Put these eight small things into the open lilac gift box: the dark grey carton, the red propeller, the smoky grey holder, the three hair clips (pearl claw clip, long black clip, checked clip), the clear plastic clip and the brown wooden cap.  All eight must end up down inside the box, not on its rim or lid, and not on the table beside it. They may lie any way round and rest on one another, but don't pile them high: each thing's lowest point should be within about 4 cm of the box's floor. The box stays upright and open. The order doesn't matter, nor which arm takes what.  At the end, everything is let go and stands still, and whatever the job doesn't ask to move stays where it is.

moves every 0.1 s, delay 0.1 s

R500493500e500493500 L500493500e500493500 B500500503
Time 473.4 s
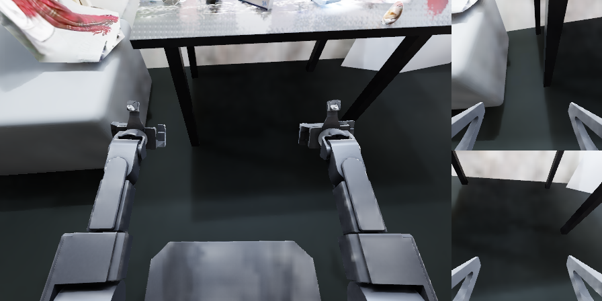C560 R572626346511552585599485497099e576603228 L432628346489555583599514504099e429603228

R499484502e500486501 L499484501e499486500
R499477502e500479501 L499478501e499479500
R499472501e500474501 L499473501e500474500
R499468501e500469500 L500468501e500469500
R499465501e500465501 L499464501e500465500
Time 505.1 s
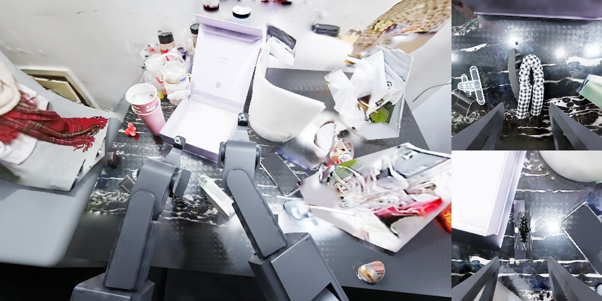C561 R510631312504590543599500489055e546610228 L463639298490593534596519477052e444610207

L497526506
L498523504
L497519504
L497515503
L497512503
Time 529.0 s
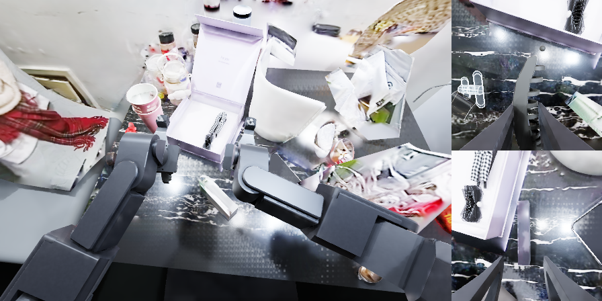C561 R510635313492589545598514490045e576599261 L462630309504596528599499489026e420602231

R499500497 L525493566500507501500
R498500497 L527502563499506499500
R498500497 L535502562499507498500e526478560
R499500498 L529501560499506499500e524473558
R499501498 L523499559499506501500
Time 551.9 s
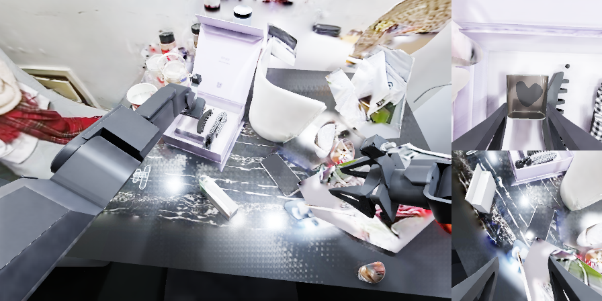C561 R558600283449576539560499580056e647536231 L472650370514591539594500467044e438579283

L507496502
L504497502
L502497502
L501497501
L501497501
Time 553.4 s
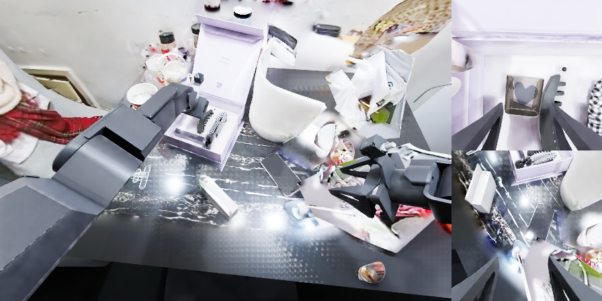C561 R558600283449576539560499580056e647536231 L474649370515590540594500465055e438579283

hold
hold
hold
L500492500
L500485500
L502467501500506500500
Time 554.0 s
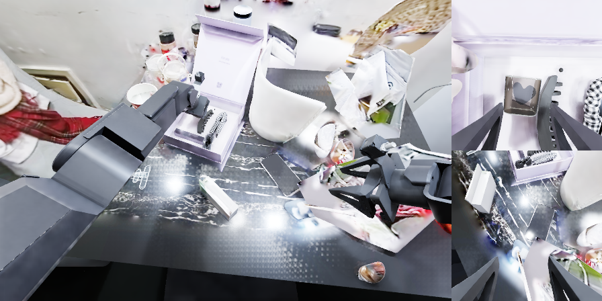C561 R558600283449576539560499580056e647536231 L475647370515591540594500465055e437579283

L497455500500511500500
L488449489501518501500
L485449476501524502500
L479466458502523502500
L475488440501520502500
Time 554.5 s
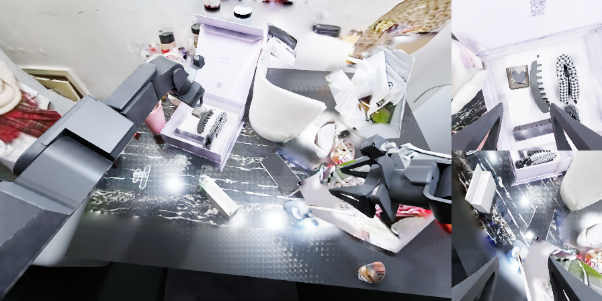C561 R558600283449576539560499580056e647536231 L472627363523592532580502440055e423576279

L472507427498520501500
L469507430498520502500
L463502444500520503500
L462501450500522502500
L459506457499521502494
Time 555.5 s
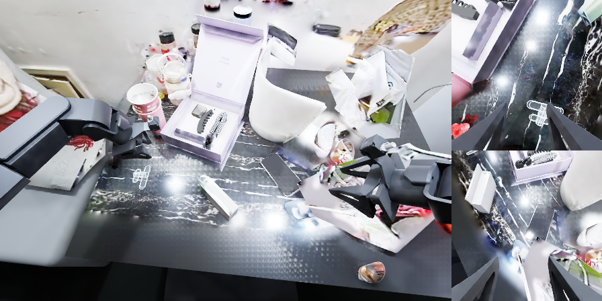C561 R558600283449576539560499580056e647536231 L442631315533594508516503401046e389568251

L467510484498508503500
L472508485498507502500
L477507487498505502494
L480504490498503501494
L483503494e493487500
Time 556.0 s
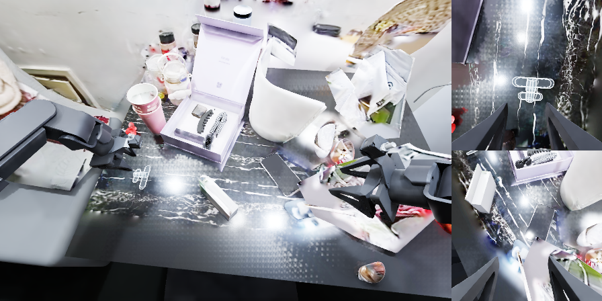C561 R558600283449576539560499580056e647536231 L431635308530595501498501400042e385564249

L487502496499500500500e493486502
L488502496498501502500
L493498502
L496498502
L496499501
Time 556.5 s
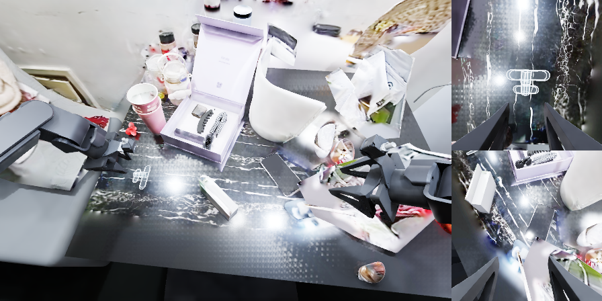C561 R558600283449576539560499580056e647536231 L428636306530595499496501400040e383561249

L497500501
L497499501
L497499501
L497499501
L497500501
L497500501
L496500501
L496500501
L496500501
L496500501
L496500501
L496500501
L496500501
L496499501
L497499501
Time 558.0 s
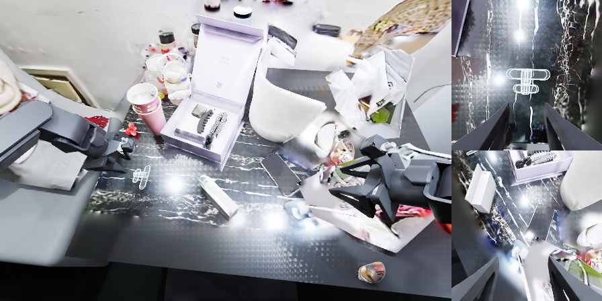C561 R558600283449576539560499580056e647536231 L428636306530595499496500400040e383561249

hold
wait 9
L502503500501501500500
L503507499502502500500
L506517498503505501500
L512524496504506500500
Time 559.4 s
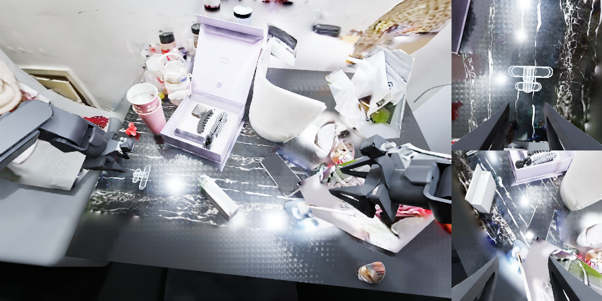C561 R558600283449576539560499580056e647536231 L426637307529596501495503400040e383561249

L516528492501504499500
L520529490499503498500e510512506
L517525495e510511508
L509523496
L508517498
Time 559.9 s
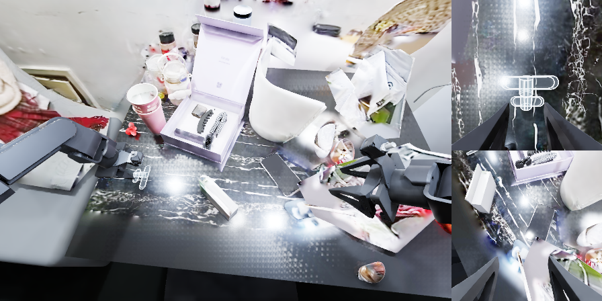C561 R558600283449576539560499580056e647536231 L429648306529596503491506401040e385564250

L510515497
L508511498
L507510496
L507506497499501500494
L506505497499501500494
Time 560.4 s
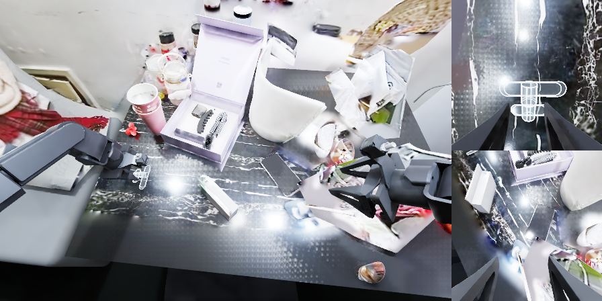C561 R558600283449576539560499580056e647536231 L430652307529596503492506401039e387566251

L507504497499501500489
L506504497500501500489
L507503498500501499489
L507503497499501499489
L506503497500501500489
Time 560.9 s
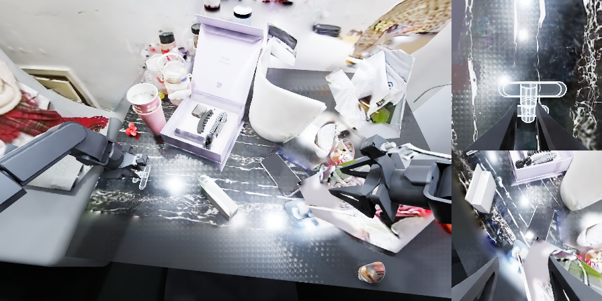C561 R558600283449576539560499580056e647536231 L430652307529596503492506401019e387566252

L506503498500501500491
L507503497499501499493
L507503497500501499495
L507503498500501499495
L507503497499501499504
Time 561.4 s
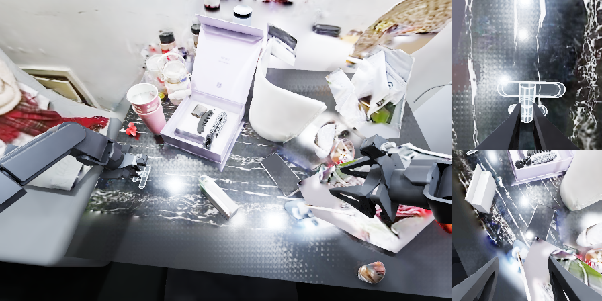C561 R558600283449576539560499580056e647536231 L430652307529596503492506400013e387566252

L506503497
L506503498
L507503498
L506503498
L506503498
L505503498
L505503498
L505503498
L505503498
L505503498
L505496498
L505489498
L505470499500497499500
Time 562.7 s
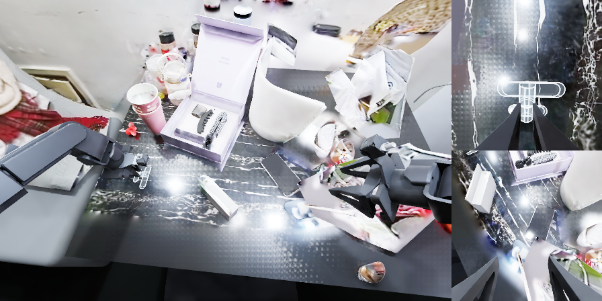C561 R558600283449576539560499580056e647536231 L431652306529596502492504400013e387566251

L504453501501493499500
L505441509504487499500
L505440511503481500500
L520458522502476500500
L532474532501472500500
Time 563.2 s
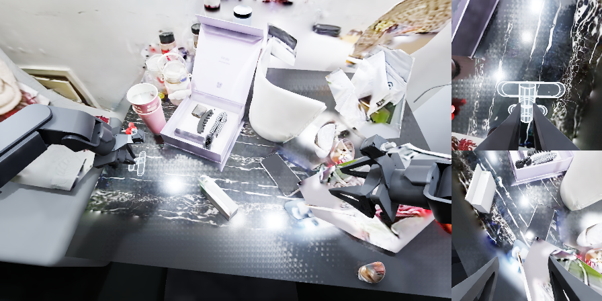C561 R558600283449576539560499580056e647536231 L434631310527596508519502402013e385564247

L546485541501471498500
L559487548502472496500
L557486549502473495500
L550487548502474496500
L537493542502474498500
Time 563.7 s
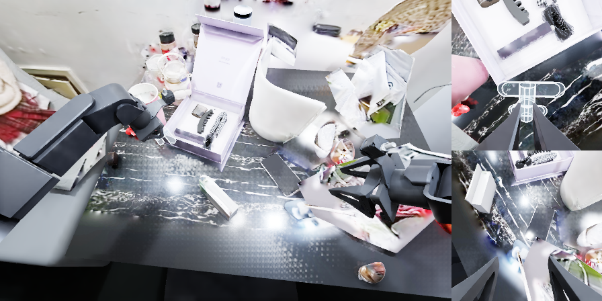C561 R558600283449576539560499580056e647536231 L453627330519596520568502426013e398575257

L531497536501475498500
L524510525500480498500e531509519
L518519521500483498500e526505516
L507528510498487500500
L501532502498489500500
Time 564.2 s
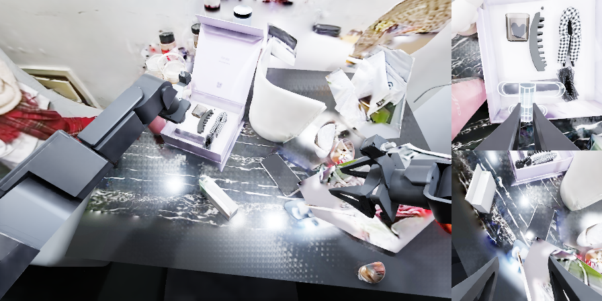C561 R558600283449576539560499580056e647536231 L465630345512595528591501458013e414583266

L501530498499494500500
L500531494498498500500
L499525495
L500519496
L502513497
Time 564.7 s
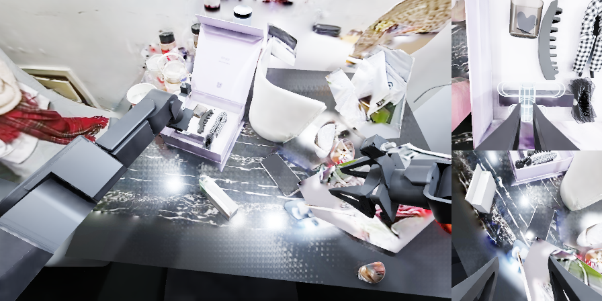C561 R558600283449576539560499580056e647536231 L465641347510595529594501465013e419585266

L502511496
L502507496
L502504496
L502503496
L502503496
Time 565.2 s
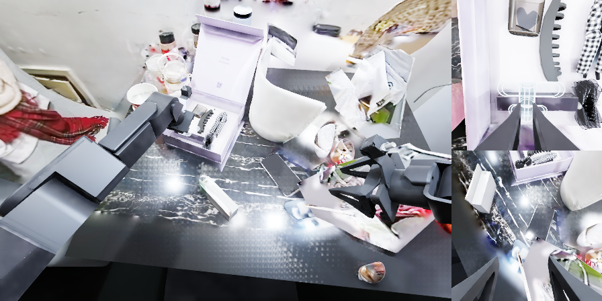C561 R558600283449576539560499580056e647536231 L465644347510595528594501465013e419586266

L502503496
L502503496
L502502497
L502500499
L502499500
L501498501
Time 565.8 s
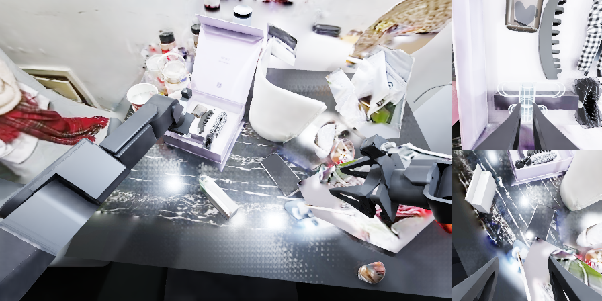C561 R558600283449576539560499580056e647536231 L465645345510596528594500465013e420586266

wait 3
L501499500500500500514
L501499500500500500512
L500499501500500500509
L500499501
hold
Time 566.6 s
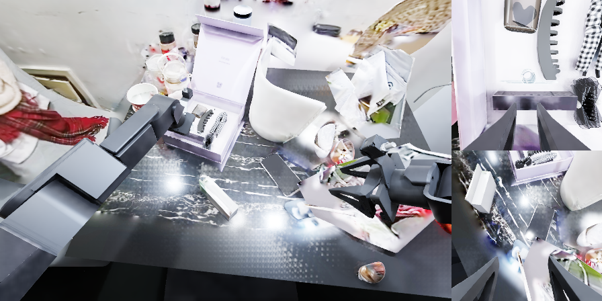C561 R558600283449576539560499580056e647536231 L465645345510596528594500465023e420586266

hold
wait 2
L499492501
L499485500
L500466501501497500500
L501447503502493499500
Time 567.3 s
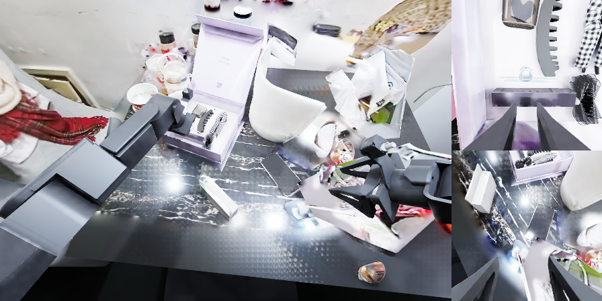C561 R558600283449576539560499580056e647536231 L466644344509597525594500466023e419586265

L487447490504490499500
L468453478505487499500
L451475460504488499500
L449495449502490500500e450494450
L447500453501490500500e452487454
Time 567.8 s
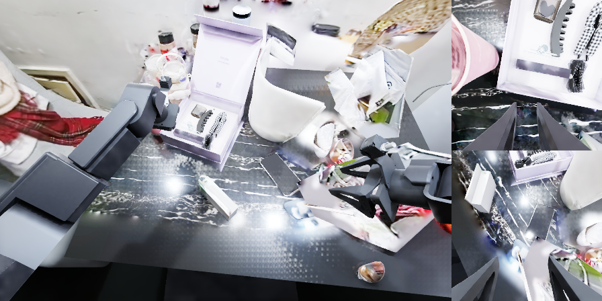C561 R558600283449576539560499580056e647536231 L455628333504596528599500486023e410586256

L445497463501492501500
L450499474501490500509
L449503480501488500509
L451504487501489500511
L452503491501489500507e480483481
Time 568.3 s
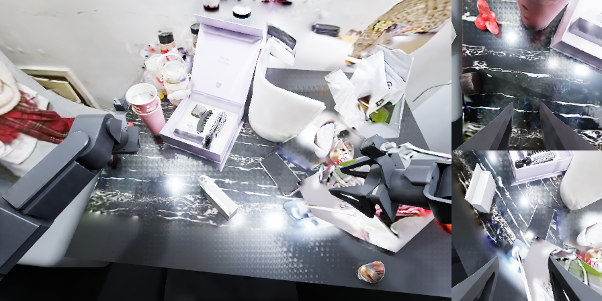C561 R558600283449576539560499580056e647536231 L431631318499596529600500504032e394582237

L456505494500490500508e483484487
L455506495499491502505
L461507495498491501506
L466506495499492501500
L472503497500494501505
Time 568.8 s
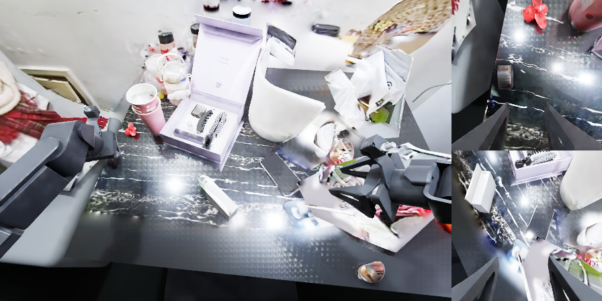C561 R558600283449576539560499580056e647536231 L414634316495596529598499518042e388578231

L475503496499495501500
L481502496499496501500
L484500497499497501500
L489499497
L490498498
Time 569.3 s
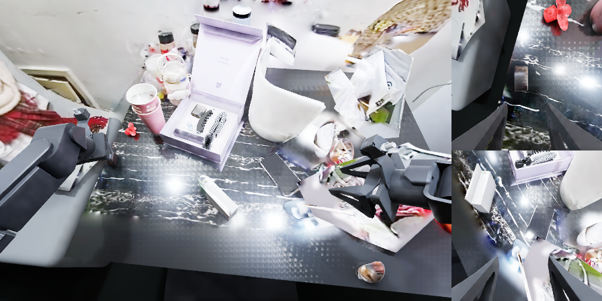C561 R558600283449576539560499580056e647536231 L408635315493596528597500523045e387577230

L491498498
L491498499
L492498498
L493498499
L496499499
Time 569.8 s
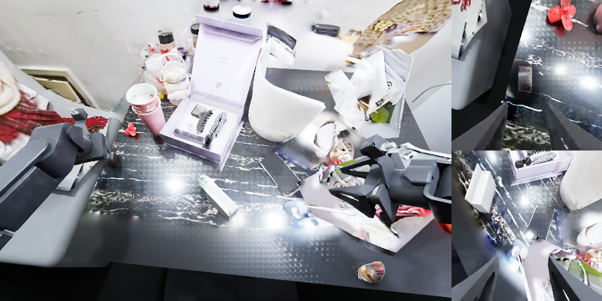C561 R558600283449576539560499580056e647536231 L407635315493596528597500523045e387576229

L496499499
L496499499
L496499499
L496499499
L496499499
L497499499
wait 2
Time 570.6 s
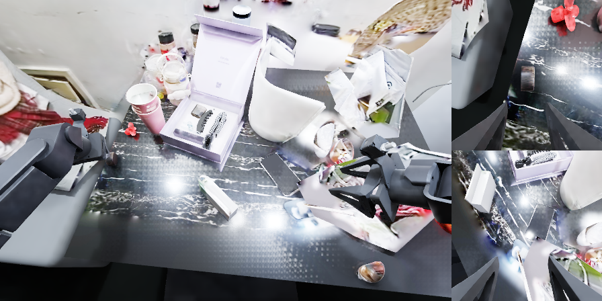C561 R558600283449576539560499580056e647536231 L406635314492596528597501524045e387576229

hold
L500503502
L500507503
L500517506500501499500
L502524509
L503527509
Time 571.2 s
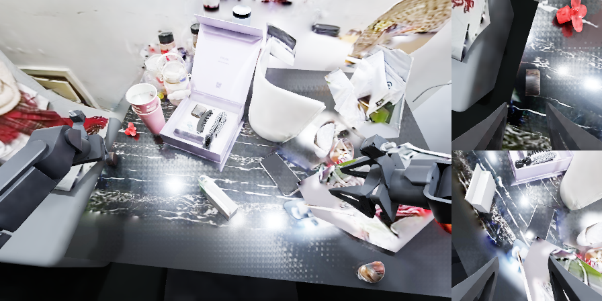C561 R558600283449576539560499580056e647536231 L403639315492596528597502523045e387576229

L506525511
L506521510
L504519509
L505515508
L506512508
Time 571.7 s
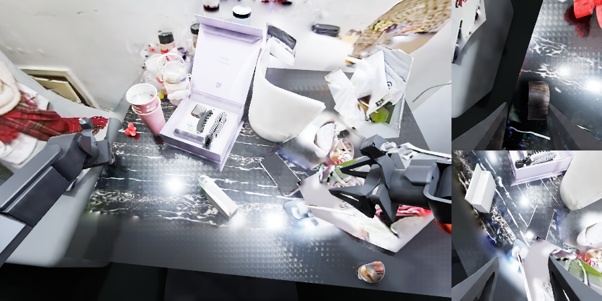C561 R558600283449576539560499580056e647536231 L402650318492596528597501524045e391580232

L507507507
L508505506
L508501506501502499494
L509500506501502499494
L508499505501501500489
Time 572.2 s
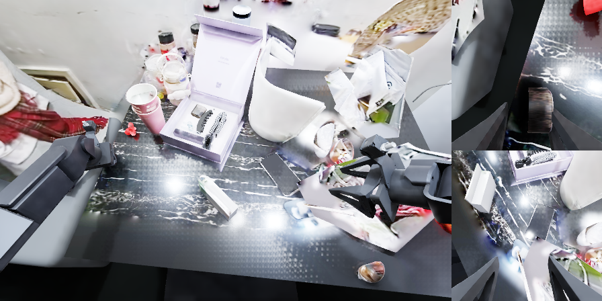C561 R558600283449576539560499580056e647536231 L402653318492596527597501524041e392581234

L507498505501501500489
L509499505501502499489
L509499505501502499489
L508499505501501499489
L507499505501501500489
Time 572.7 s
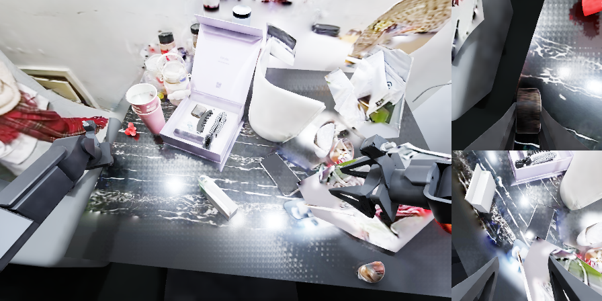C561 R558600283449576539560499580056e647536231 L402653319492596528597501524021e392581234

L508499505501501500490
L508499504500501499494
L509499504500501499494
L508499505501501499494
L508499505501502499504
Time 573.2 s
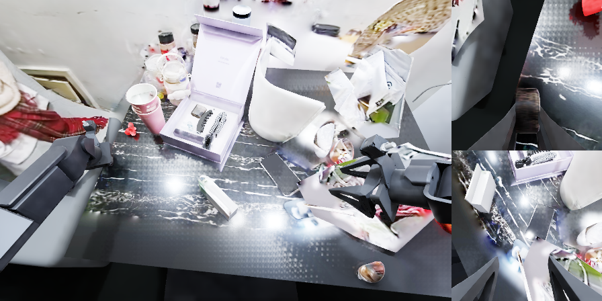C561 R558600283449576539560499580056e647536231 L402653319492596528597501523019e392581234

L508499505
L507498505
L507499504
L507499504
L507499504
L507499505
L507499505
L507499504
L507499504
L507499504
L507499504
L507499504
L507499503
L505499503
L503499501
